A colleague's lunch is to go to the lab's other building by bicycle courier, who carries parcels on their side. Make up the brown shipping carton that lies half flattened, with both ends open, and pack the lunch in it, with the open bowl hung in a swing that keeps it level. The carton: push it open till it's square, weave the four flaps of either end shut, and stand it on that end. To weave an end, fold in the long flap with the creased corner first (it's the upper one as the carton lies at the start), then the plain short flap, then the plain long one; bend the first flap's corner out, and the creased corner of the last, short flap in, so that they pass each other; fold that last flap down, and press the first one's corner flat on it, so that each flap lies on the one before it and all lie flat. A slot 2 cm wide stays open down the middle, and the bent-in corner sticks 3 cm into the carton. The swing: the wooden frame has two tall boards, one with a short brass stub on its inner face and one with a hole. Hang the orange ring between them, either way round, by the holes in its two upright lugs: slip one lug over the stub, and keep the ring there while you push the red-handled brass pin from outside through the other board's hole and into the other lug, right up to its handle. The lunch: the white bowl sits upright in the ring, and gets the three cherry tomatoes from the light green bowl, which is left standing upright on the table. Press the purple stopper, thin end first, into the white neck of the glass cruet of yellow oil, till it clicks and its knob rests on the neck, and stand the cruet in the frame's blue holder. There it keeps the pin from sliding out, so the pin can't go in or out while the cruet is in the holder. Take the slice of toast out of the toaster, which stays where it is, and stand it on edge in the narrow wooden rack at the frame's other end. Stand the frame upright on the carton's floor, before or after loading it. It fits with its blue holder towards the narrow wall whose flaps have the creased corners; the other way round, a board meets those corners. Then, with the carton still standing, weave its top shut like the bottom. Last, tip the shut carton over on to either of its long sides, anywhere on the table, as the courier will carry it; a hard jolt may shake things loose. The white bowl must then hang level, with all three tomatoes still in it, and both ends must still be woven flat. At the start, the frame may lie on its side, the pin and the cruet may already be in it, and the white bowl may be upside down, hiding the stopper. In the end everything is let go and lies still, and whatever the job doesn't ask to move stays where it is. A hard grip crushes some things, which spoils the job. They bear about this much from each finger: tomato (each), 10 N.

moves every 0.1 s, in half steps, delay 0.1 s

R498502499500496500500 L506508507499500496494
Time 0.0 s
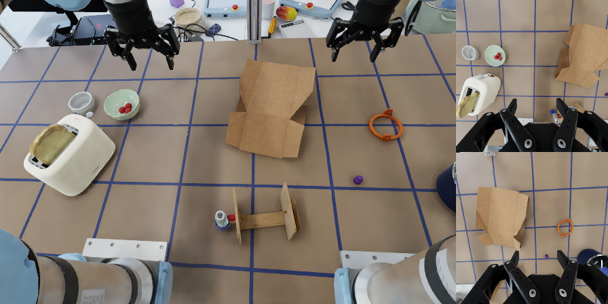C560 R570619380499600500600501491087 L448608370498600499600502496088

R495506497500490500500 L513514515500502492494
R491508497500486500500 L519522521498502488494
R488510495500482500500 L521526527497502484490
R488512493500480500500 L524530530497504482500
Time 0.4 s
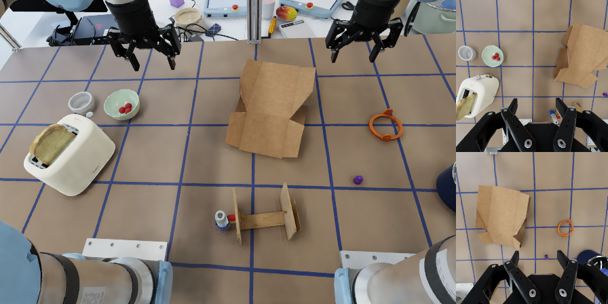C560 R569620379499600500600501495087 L450609372502600499600498495082

R488512493500480500500 L524530530497504482500
R488510493500482500500 L523528529497504482500
R488510493500482500492 L524528530497502484495
R488510493500482500492 L524528530497502484500
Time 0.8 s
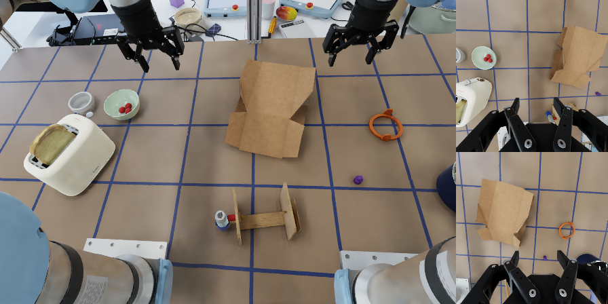C560 R568621379499600500600501503087 L452613376509600497599491494078

R488510493502480499492 L524528530499502482500
R488510493502480499490 L524528532499504482500
R488510493502480499500 L524528532499504482500
R486510494500480500500 L526530532497504482500
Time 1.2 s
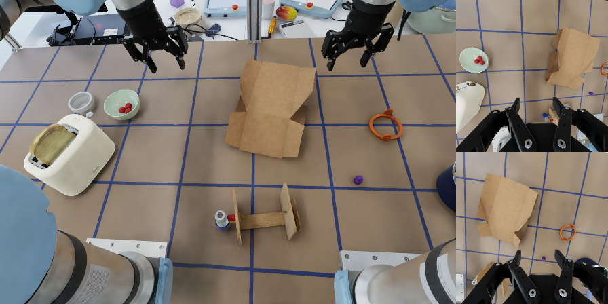C560 R566623378499600500599501511079 L455616379516599496598484493075

R488508493500482500500 L523528529497502484500
R488508493500482500500 L524528530497502484494
R488510493500480500500 L524528530497502484494
R488510493500480500500 L524528532499504482494
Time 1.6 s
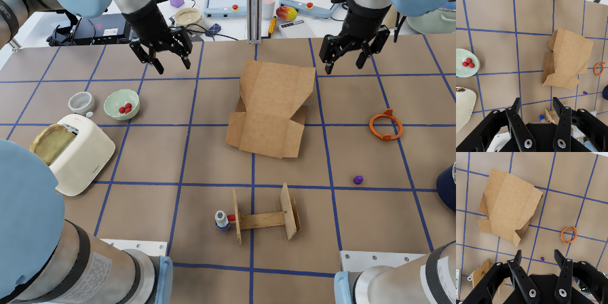C560 R565624377499600500598501519077 L458620383523597494597477492075

R488510493500480500500 L524528532499504482490
R488510493500480500500 L524528532499504482500
R488510493502480499500 L524528532499504482500
R488510493502482499500 L524526530497502484500
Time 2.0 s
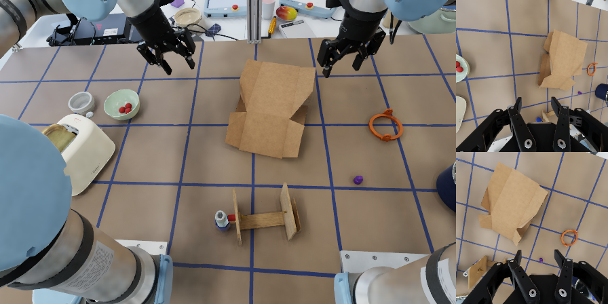C560 R563625376499600500596501527077 L461623386530595493595469491068

R488510493502482499494 L524526530497502482500
R488510493500482500494 L524526530497502482500
R488510493500480500494 L524526532497502482500
R488510493500480500490 L524528532499504482500
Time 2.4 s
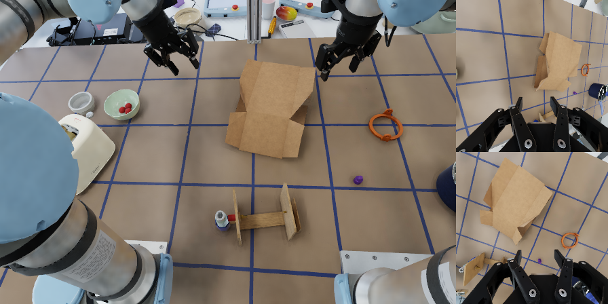C560 R562627376499600500594501534072 L464627390537593491592463490065

R486510494500480500500 L524528532499504482500
R486510494500480500500 L525528534499504482500
R488510495500480500500 L522526531499504484500
R488510495500480500500 L522526531497502484492
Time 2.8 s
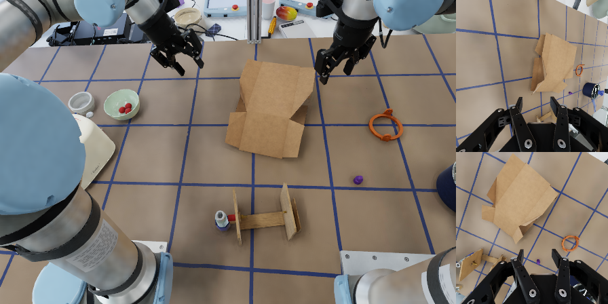C560 R560628375499600500591501542067 L467630393543590490589456489065

R488512495500480500500 L524526530497502484492
R488512493500480500500 L524528532497502482492
R488514493500480500500 L524528532499502482490
R488514493500480500500 L525528534499504482500
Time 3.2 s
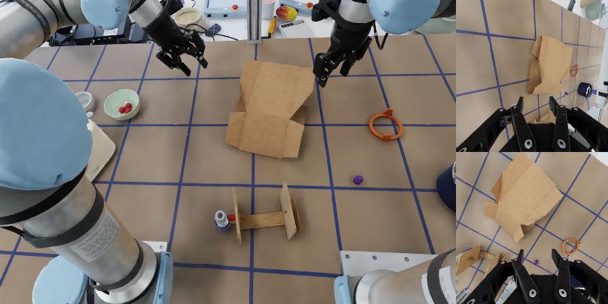C560 R559629374499600500587501549067 L470634397549586488586449489057

R488512493500480500500 L525528534499504482500
R488512493500482500500 L524526530499504484500
R488512493500482500495 L524526530497504484495
R488512493500482500495 L524526530497502484500
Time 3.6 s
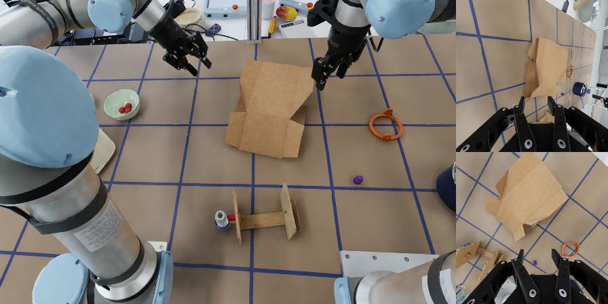C560 R558630373499600499583501556067 L473637400555582487581443488055

R488512493500480500495 L524528530497502482500
R488512493500480500490 L524528532497502482500
R486512494500480500500 L524528532497502482500
R486512494500480500500 L524528532499504482500
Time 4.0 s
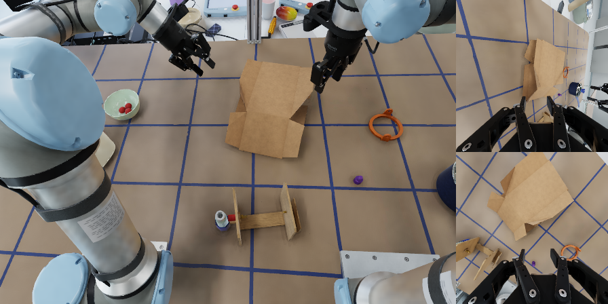C560 R556632373499600499578501562062 L476641404561578485577437488051

R488512495500482500500 L522526531499504482500
R488512495500482500500 L522526531499504482493
R488512495500482500500 L522526531497502482493
R488512495500480500500 L522528531497502482493
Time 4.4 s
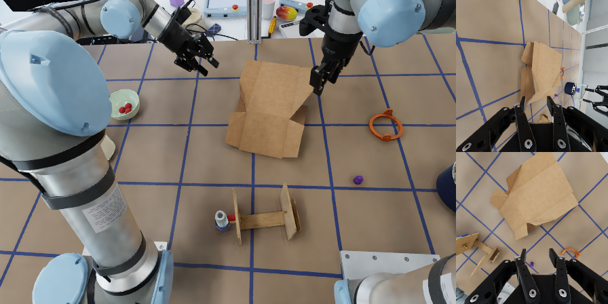C560 R555633372499600499573501568057 L479644408566573483572432487051

R488514493500480500500 L524528530497502482490
R488514493500480500500 L524528532497504482500
R488514493500480500500 L524528532497504482500
R488512493500482500500 L522526531497504484500
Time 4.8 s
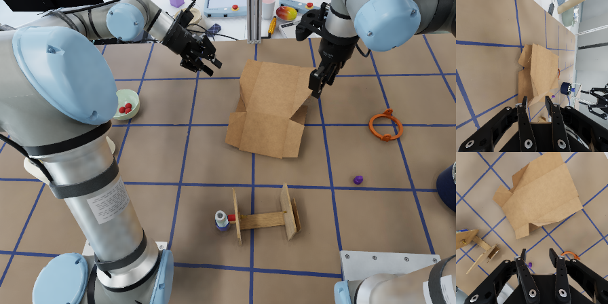C560 R553634371499600499567501574057 L482647411571568482567426488043

R488512493500480500500 L522526531497502484500
R488512493500480500500 L524526530499502484500
R488512493500480500500 L524528530499502482500
R488514493500480500500 L524528530499502482500
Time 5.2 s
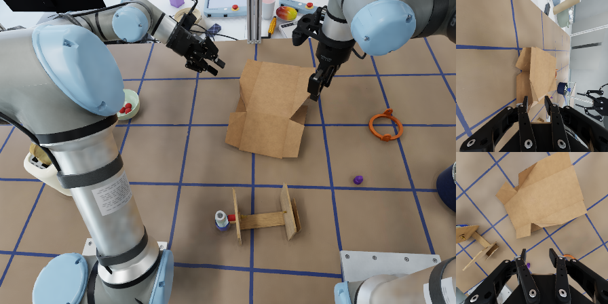C560 R552636371499600499561501579057 L484651415576562480561422488041

R486514494500480500500 L524528532497504482500
R486514494500480500500 L524528532497504482500
R488512495500482500500 L524526530497504484500
R488512495500482500493 L523526529497504484491
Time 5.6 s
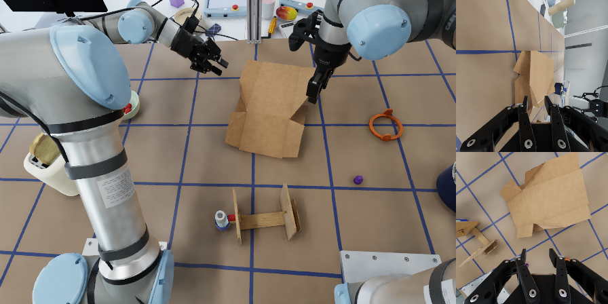C560 R550637370499600499554501584057 L487654418580556478555417488041

R488512495500482500493 L525526528497502484491
R488512493500480500493 L526528530497502482491
R488514493500480500490 L526528530499502482490
R488514493500480500500 L526528532499504482495
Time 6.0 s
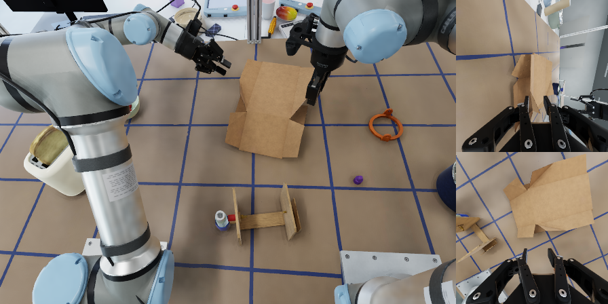C560 R549638369499600499548501588050 L490657422583550477549414488032

R488514493500480500500 L526528532499504482500
R488512493500482500500 L524526530497504482500
R483516491500472500500 L517520522498502488500
R478522488500464500500 L511514516500502492500
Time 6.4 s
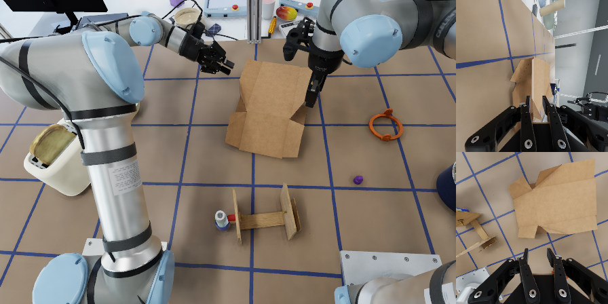C560 R547640368499600499540501591047 L493661425586544475542410488032

R476522488500462500500 L507508508
R473526487500458500495 L504504505
R471528486500454500495
R473526487500458500495
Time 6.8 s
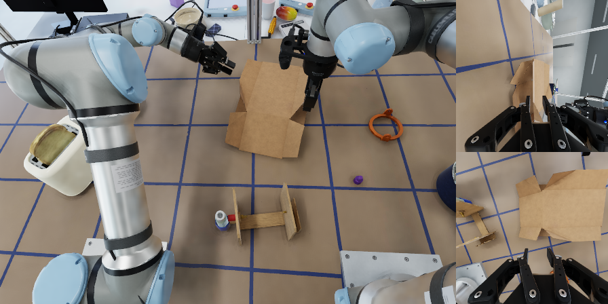C560 R545642367499600499525501597047 L493662426587542475541409488032

R471528486500456500490
R471530486500454500495
R473526487500458500495
R473528485500454500491
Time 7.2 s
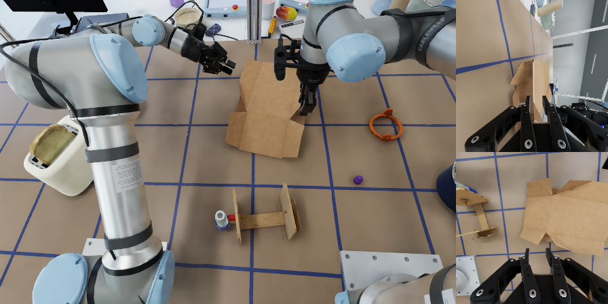C560 R541646365499600499507501600038 L494662427587542475541409488032

R471528486500452500495
R473526487500458500500
R473528485500456500492
R471530486500454500500
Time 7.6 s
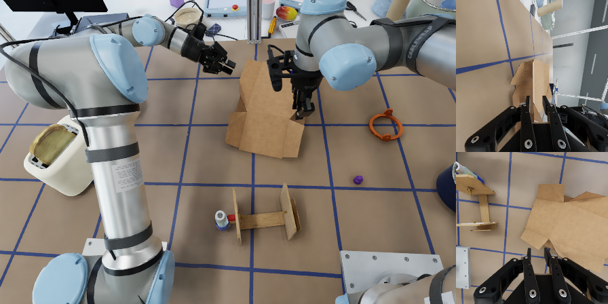C560 R538649364500600499488501599033 L494662427587542475541409488032

R473526485500458500500
R471528486500454500492
R470528484500452500495
R473526485500458500500
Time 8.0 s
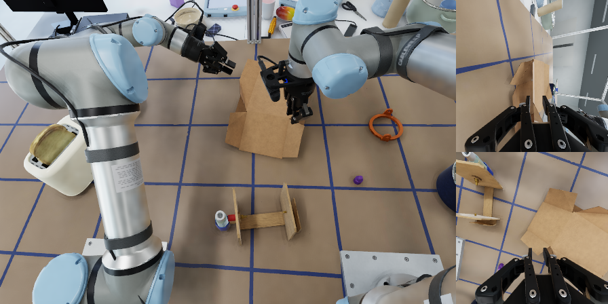C560 R535652362500600499470501595029 L494662427587542475541409488032

R473528485502456499491
R471530486502454499495
R473526487500458500500
R471528486500454500492
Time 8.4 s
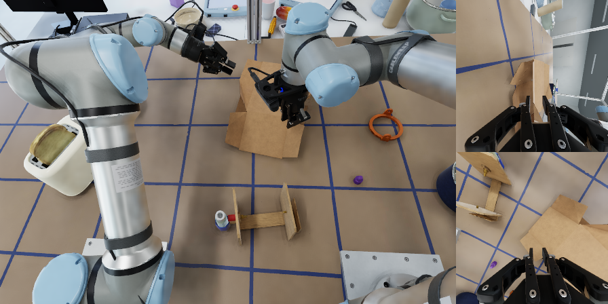C560 R531655360500600500453500588021 L494662427587542475541409488032

R470528484500452500495
R473526485500456500500
R473528485500456500492
R473528485500456500495
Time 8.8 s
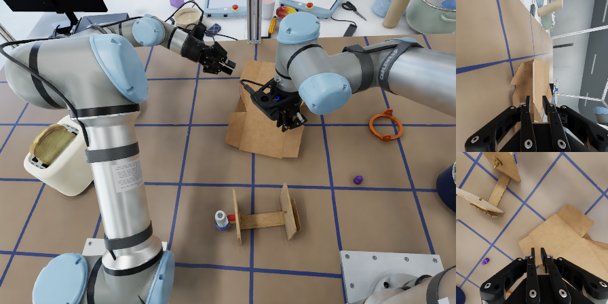C560 R528658359500600500437500578017 L494662427587542475541409488032

R473526487500458500500
R473526487500458500492
R475524487500460500495
R476524488500462500500
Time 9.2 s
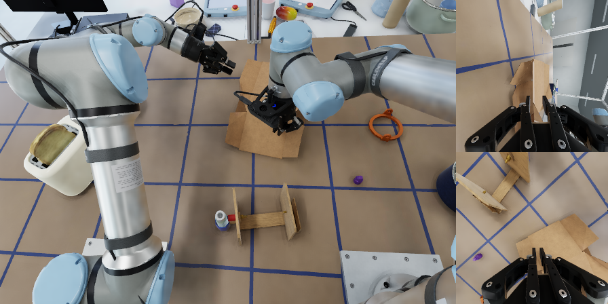C560 R525661357500600500424500565013 L494662427587542475541409488032

R478522490500466500500
R480520489500468500495
R483518491500472500500
R484516490500474500500
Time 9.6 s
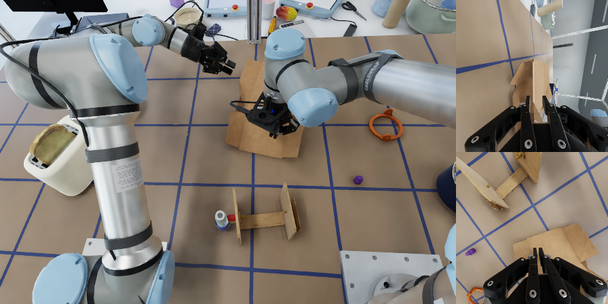C560 R522664356500600500416500554009 L494662427587542475541409488032

R485516492500476500492
R488514493500478500500
R488514493500480500500
R490512495500484500500
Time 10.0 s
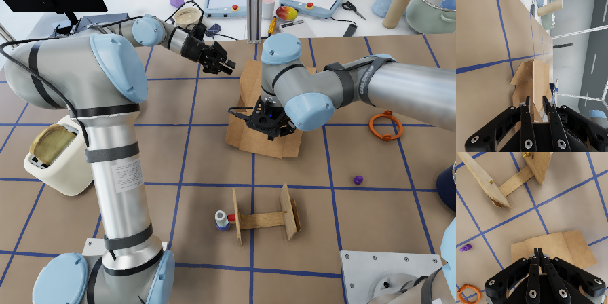C560 R520665355500600500411500545001 L494662427587542475541409488032

R490510495500486500500
R490510495500486500500
R493508496500488500500
R493508496500488500500
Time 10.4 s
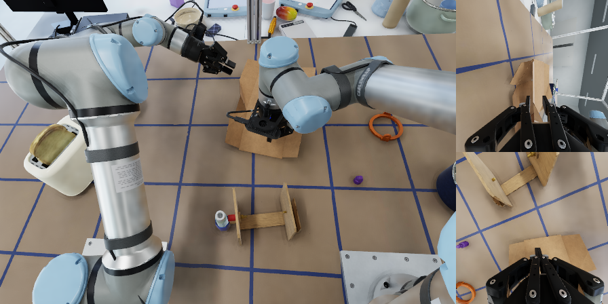C560 R519666355500600500408500540001 L494662427587542475541409488032

R493508496500490500500
R493508496500490500500
R494506495500490500500
R494506495500490500500
